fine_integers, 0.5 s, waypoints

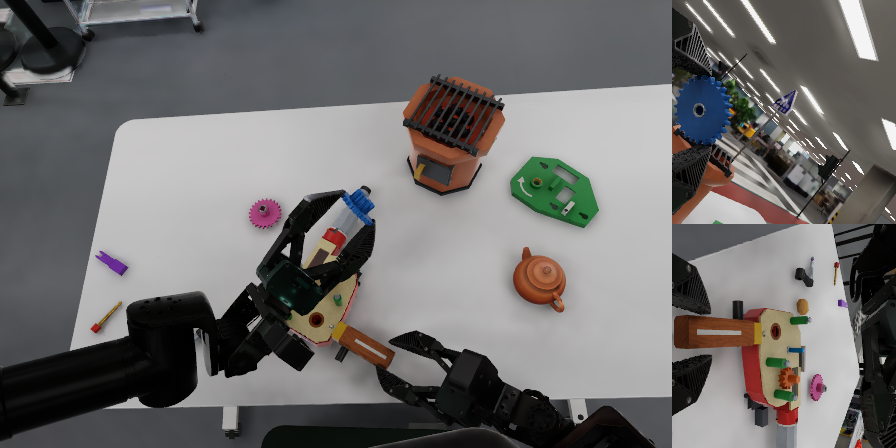R 296 -9 60, 43 75 -50, 87 -50 0, 39. L 466 30 241, 72 -67 20, -34 -59 -74, 63. Camera 155 -3 854, 42 9 -90, 3 -100 -9
29647,-879,5969,-20359,-11817,-11803,3860,46620,2972,24078,-13448,13872,-23750,6293

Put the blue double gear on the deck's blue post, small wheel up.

30036,-2153,8417,-20009,-11505,-11579,3914,46550,2938,23879,-13470,13938,-23729,2195
